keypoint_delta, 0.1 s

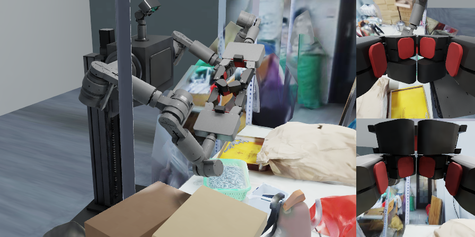R 250 510 1825, 38 -54 75, 89 0 -45, 1. L 214 512 1753, -39 54 -75, -87 4 49, 2. Base. Head 3 49. Camera 884, 0 34 94, 100 0 0

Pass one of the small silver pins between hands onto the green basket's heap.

R500500500504501498496501502 L501502501505499497497500501 B500500500
